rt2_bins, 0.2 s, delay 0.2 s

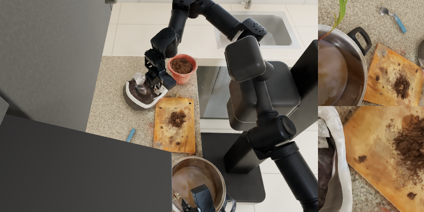R 418 -120 145, 1 0 -100, 76 65 1, 27. L 273 432 245, 22 -60 -77, -94 -35 1, 41. Camera 383 551 1054, 1 -53 -85, -100 -2 0

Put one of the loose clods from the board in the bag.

0 133 127 107 129 129 128 255 128 128 128 128 128 128 159
